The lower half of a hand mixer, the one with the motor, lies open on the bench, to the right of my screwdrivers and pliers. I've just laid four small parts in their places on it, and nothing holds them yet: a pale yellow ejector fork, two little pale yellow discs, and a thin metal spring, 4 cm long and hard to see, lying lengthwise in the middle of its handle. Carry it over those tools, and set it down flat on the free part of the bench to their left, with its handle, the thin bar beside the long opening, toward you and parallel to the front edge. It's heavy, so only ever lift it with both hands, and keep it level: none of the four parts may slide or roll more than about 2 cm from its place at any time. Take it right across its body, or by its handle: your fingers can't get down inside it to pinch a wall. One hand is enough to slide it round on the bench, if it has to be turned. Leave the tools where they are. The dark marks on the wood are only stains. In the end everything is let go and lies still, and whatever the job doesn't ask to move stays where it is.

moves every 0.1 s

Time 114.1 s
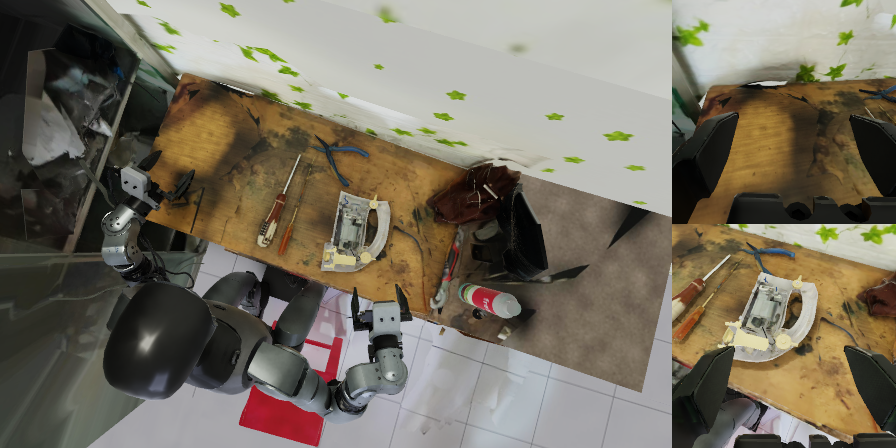C586 R522692231492558581600505506082e503688171 L413695299548527583587497451082e392707231

R501502505497501500462
R503503509495502500462
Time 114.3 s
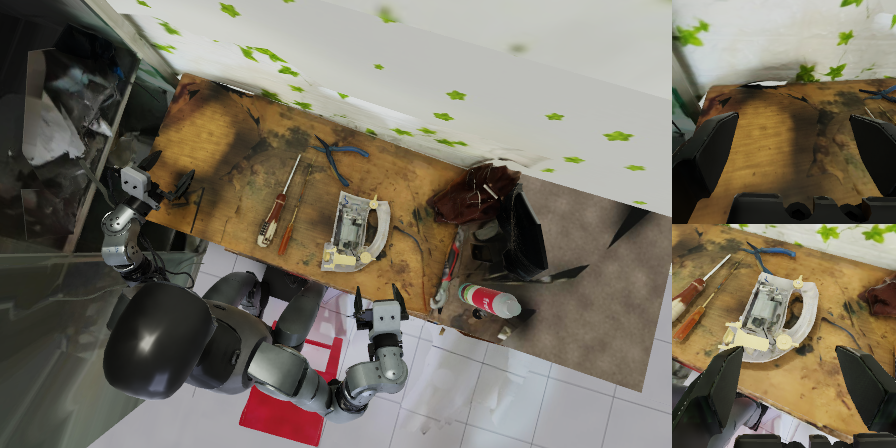C586 R522692232492559580600506506060e504687172 L413695299548527583587497451082e392707231

R506507516490503500476
R508510520486505500494
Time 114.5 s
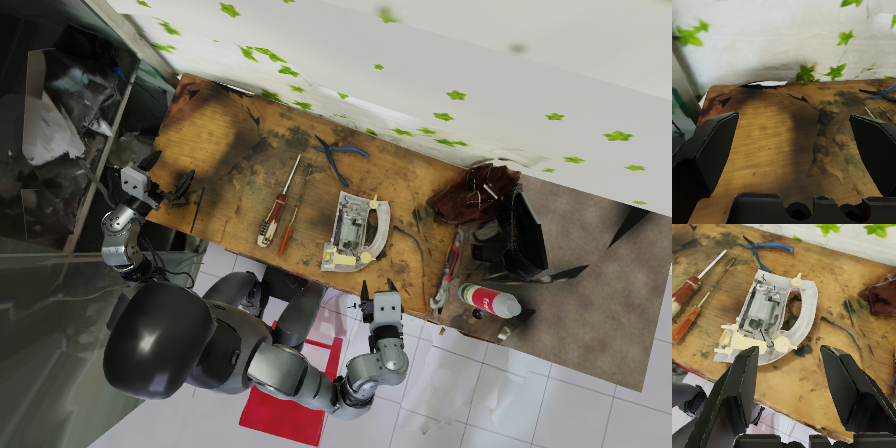C586 R523693235493563577600505505045e508685175 L413695299548527583587497451082e392707231

R510515526481507501500
R511520529478509502500
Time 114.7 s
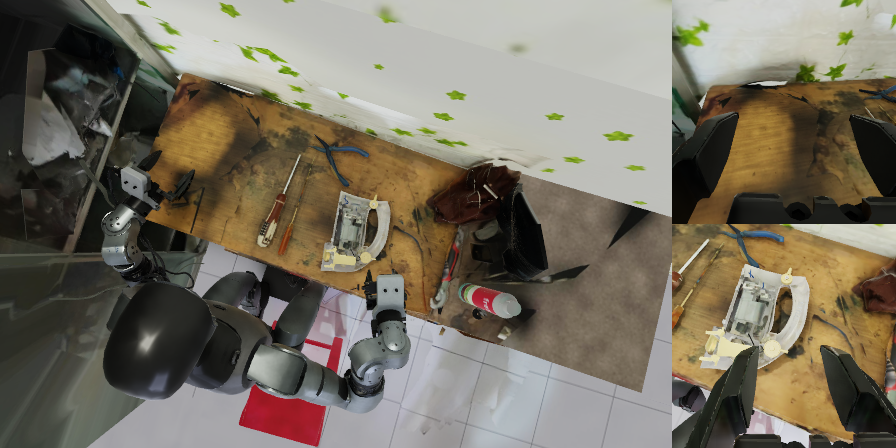C586 R526694240499571570600502500045e514680180 L413695299548527583587497451082e392707231

R506526529476509505500e530450532
R500527529476508507500
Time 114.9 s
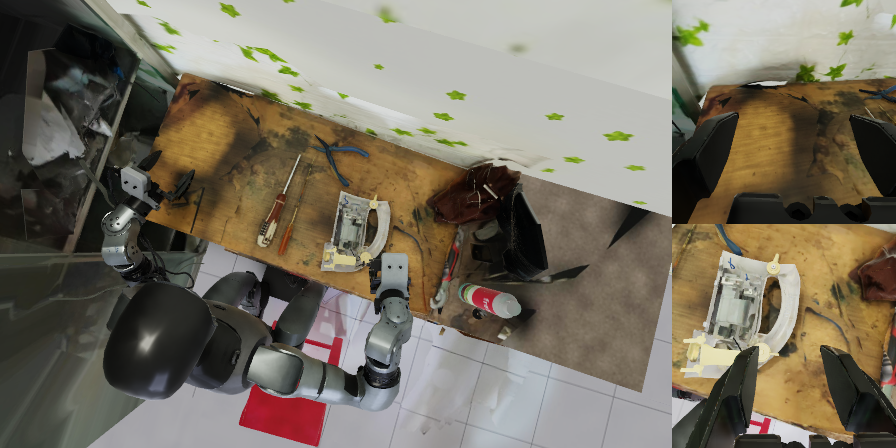C586 R528698246501580560600502494045e520671187 L413695299548527583587497451082e392707231

R500528529476508507500
R504533524474509505500
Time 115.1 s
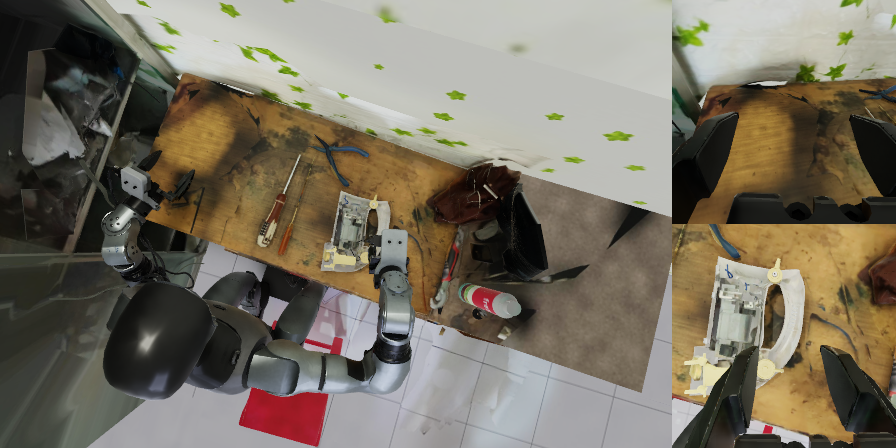C586 R528701254501586550599505491045e523666197 L413695299548527583587497451082e392707231

R506537514474509503500
R508535509475508502500
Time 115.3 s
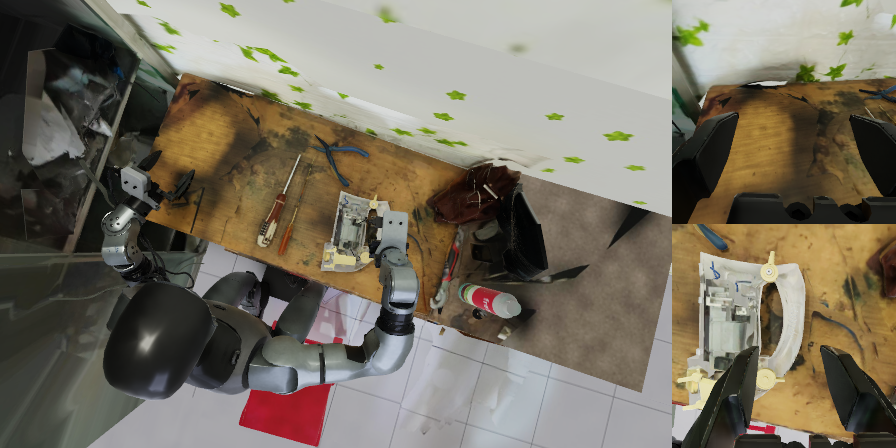C586 R528706258500593538599505486045e523664207 L413695299548527583587497451082e392707231

R507531506479507501500
R511524505483506499500
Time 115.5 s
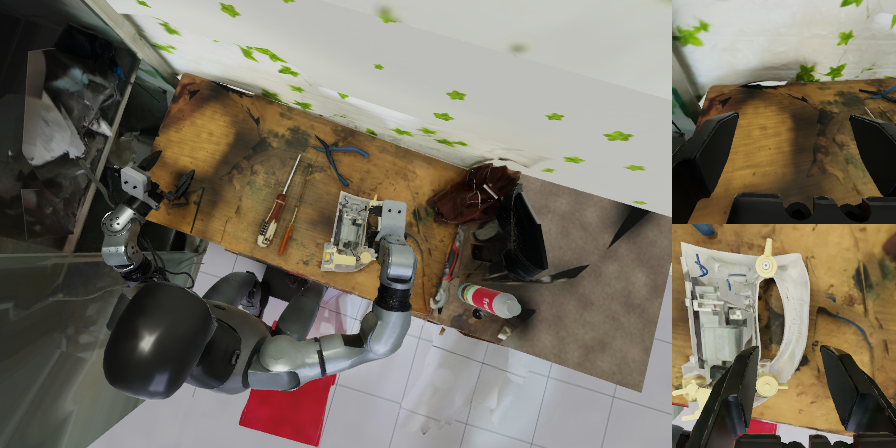C586 R528711260500596526598505483045e521663215 L413695299548527583587497451082e392707231

R509517502488505499500
R510510504492504498500
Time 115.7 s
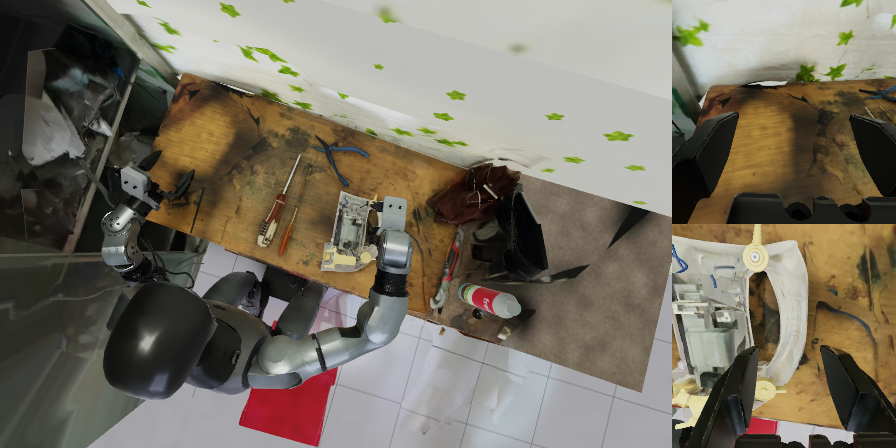C586 R529714260500598520598503481045e520663218 L413695299548527583587497451082e392707231

R507503504496503498500
R505499503
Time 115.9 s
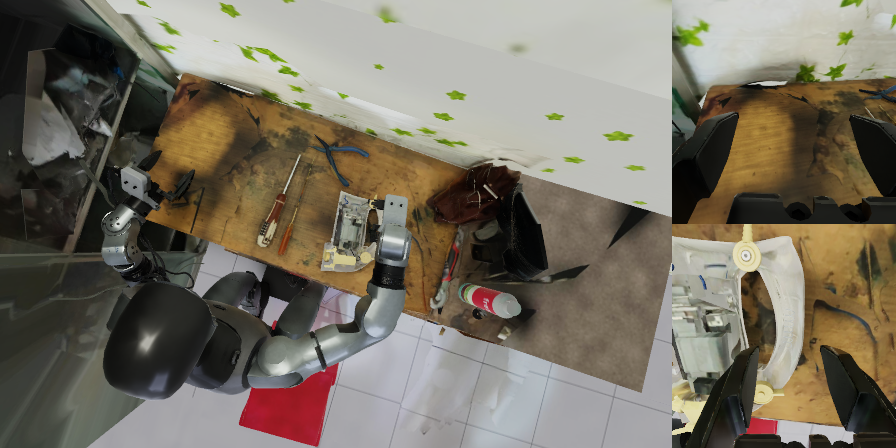C586 R530716261502599515598502479045e519662221 L413695299548527583587497451082e392707231

R503496503
R501494504e501493500
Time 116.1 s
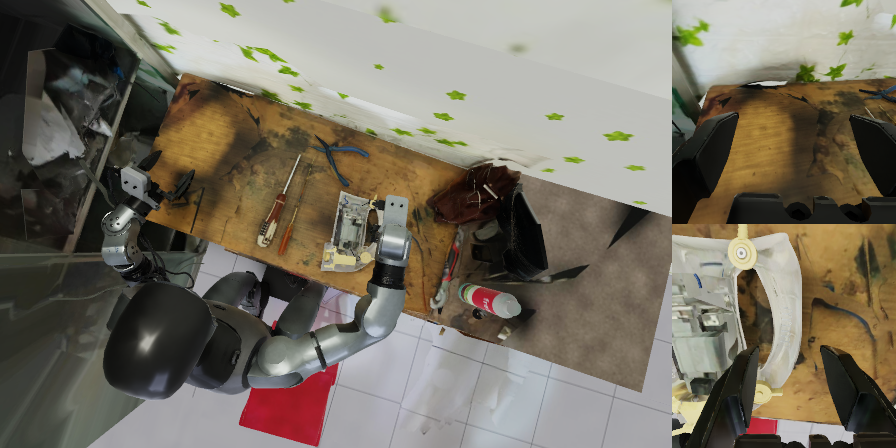C586 R530716260502599515598501478045e519662221 L413695299548527583587497451082e392707231

R501494505e501493500
R499495505
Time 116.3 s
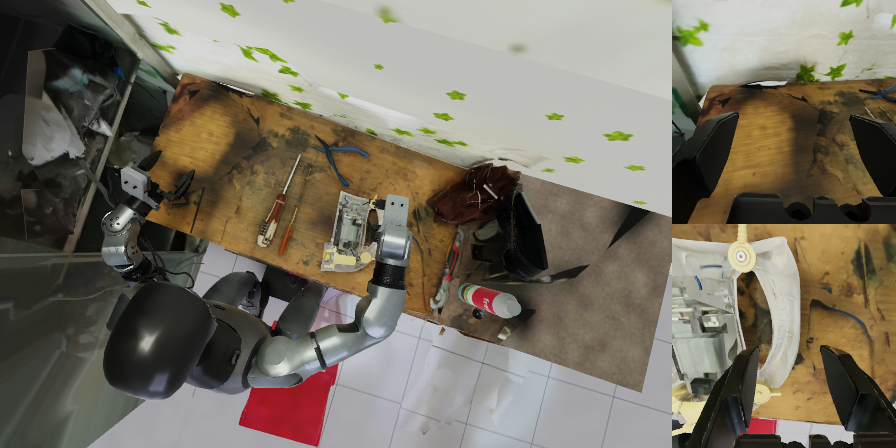C586 R530715261503599515598501478045e519661221 L413695299548527583587497451082e392707231

R500497503
R500497503
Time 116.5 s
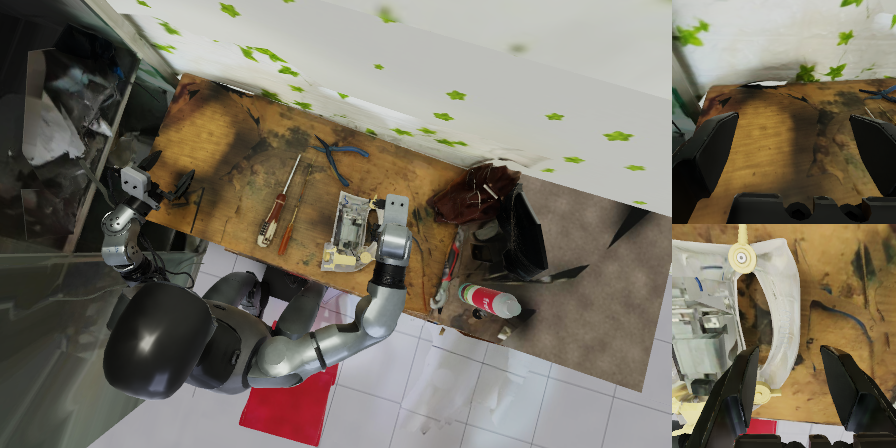C586 R530715261503599515598501478045e519661221 L413695299548527583587497451082e392707231

R500497502
R500498502
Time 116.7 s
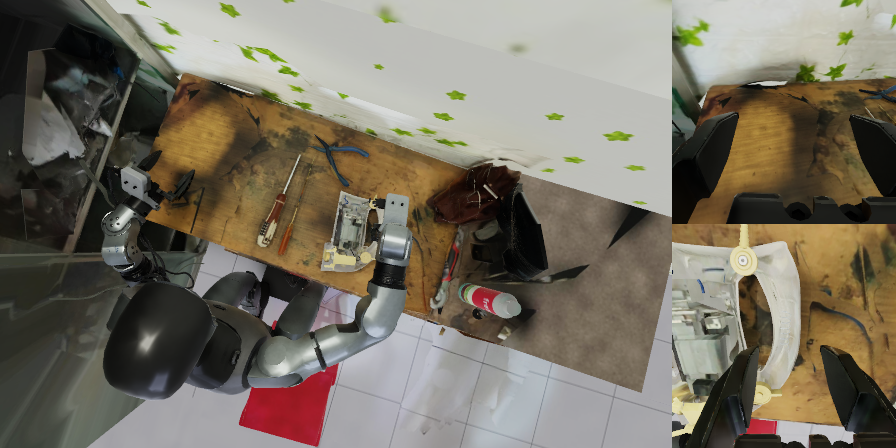C586 R530715261503599516598501478045e519661221 L413695299548527583587497451082e392707231

hold
hold
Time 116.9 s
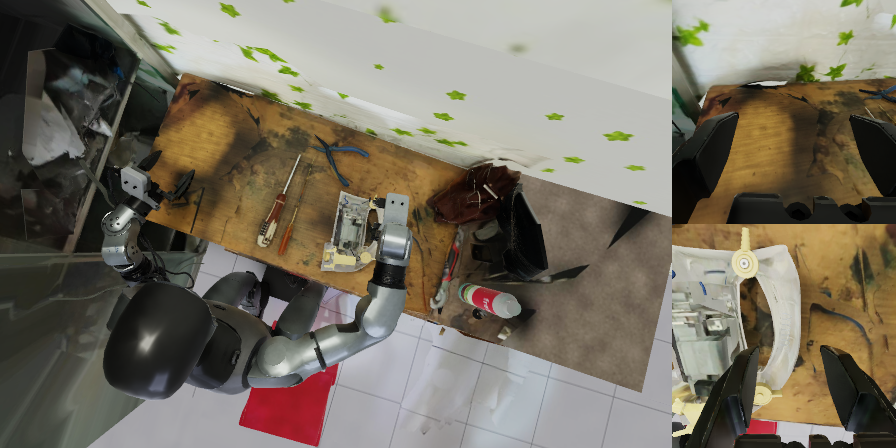C586 R530715262503599517598501478045e519661221 L413695299548527583587497451082e392707231

hold
hold
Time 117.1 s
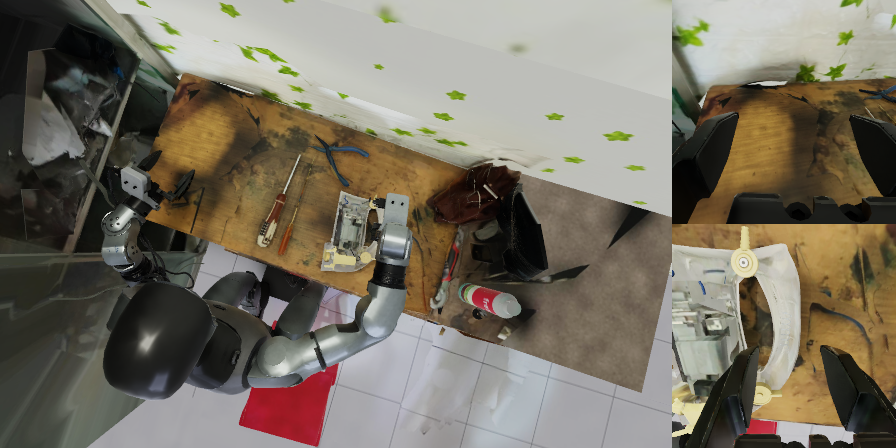C586 R530715261503599516598501478045e519661221 L413695299548527583587497451082e392707231

hold
R500505501
R500511503
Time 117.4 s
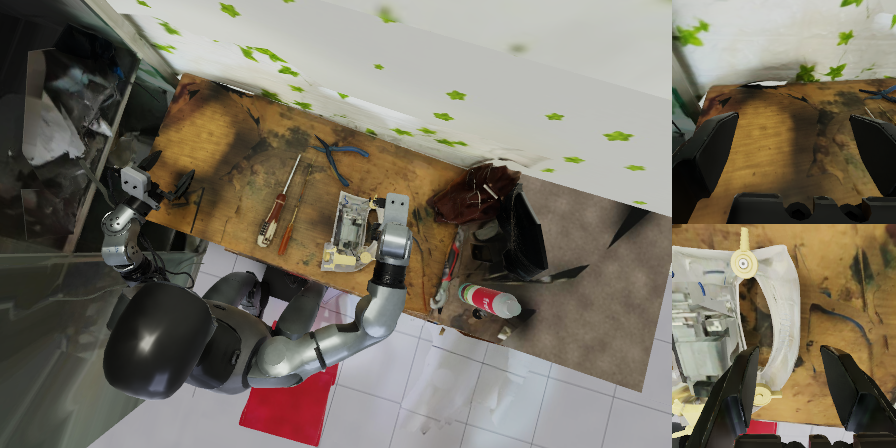C586 R531715262503599517598501478045e519661222 L413695299548527583587497451082e392707231

R500520505
R500526504
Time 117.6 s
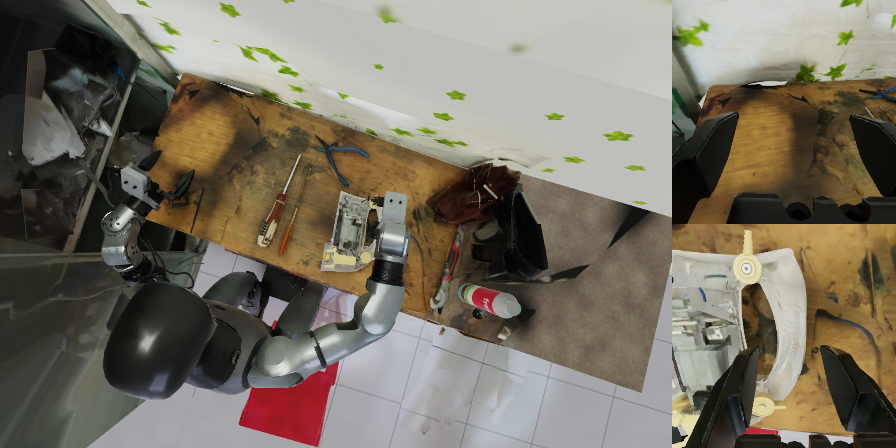C586 R530719263502599517598502478045e518663223 L413695299548527583587497451082e392707231

R503528503
R503527503
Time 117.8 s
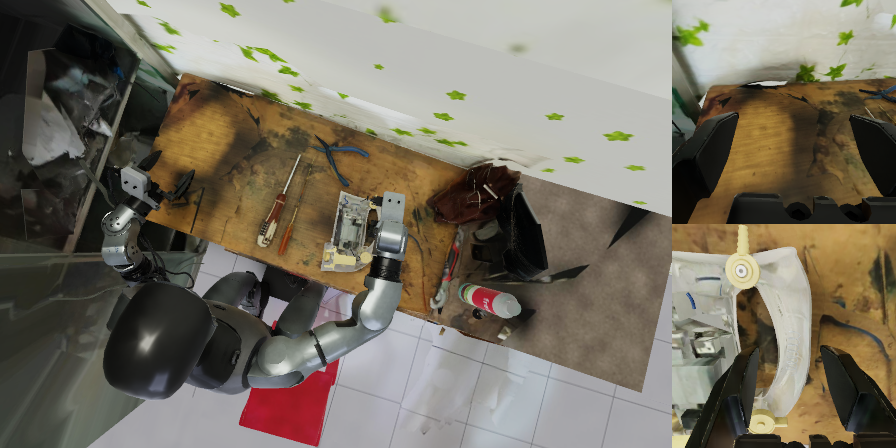C586 R530722264502599517598502478045e517665223 L413695299548527583587497451082e392707231

R504522503
R504518502
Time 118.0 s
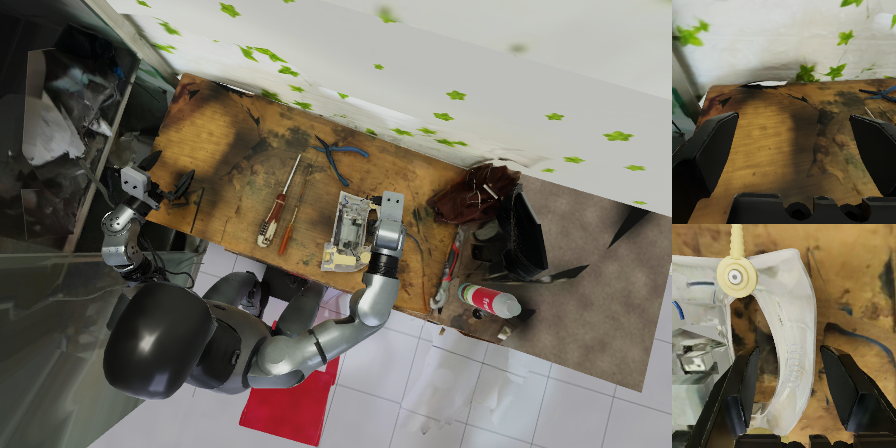C586 R530727265502598517598502478045e516667225 L413695299548527583587497451082e392707231

R504513500
R503510499
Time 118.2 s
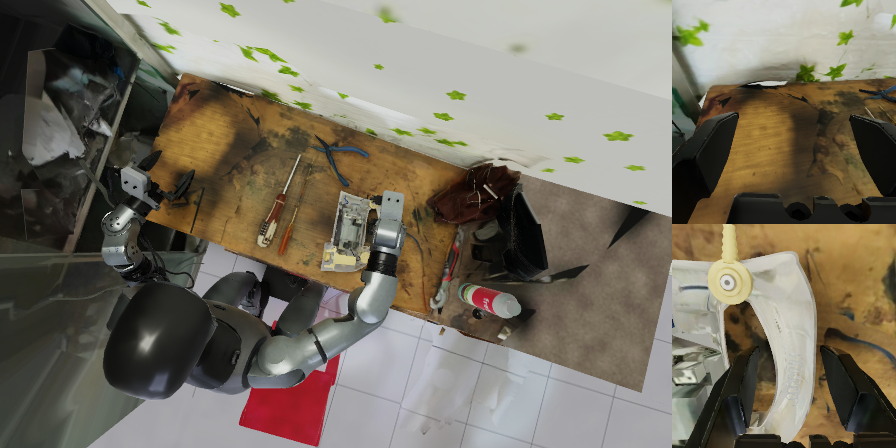C586 R530729265502598518597502478045e516668225 L413695299548527583587497451082e392707231

R502507497
R501505497
